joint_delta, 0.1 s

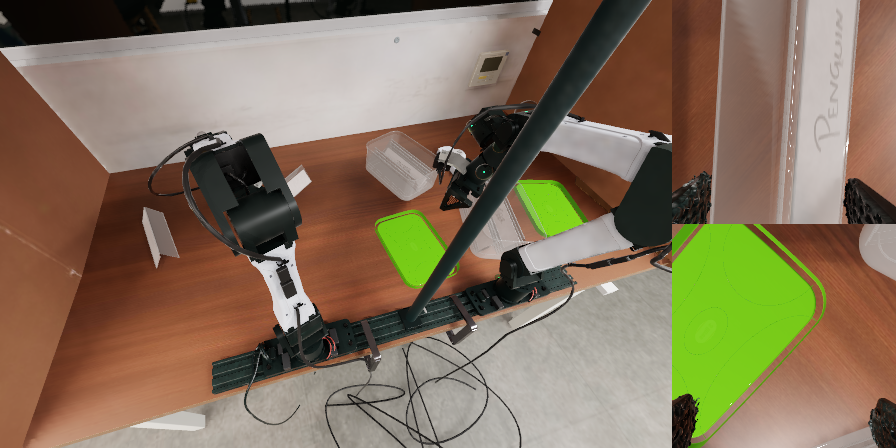R joints 1 72 53 -59 -18 -42, 241 -189 137, 20 32 -93, 72 -68 -8, 82. L joints 17 102 75 -56 23 64, 353 288 115, 23 -34 -91, -76 -65 5, 61. Camera -168 234 667, 59 -16 -79, -26 -96 0

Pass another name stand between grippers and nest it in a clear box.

R531553546511462429500 L458458494475530554496
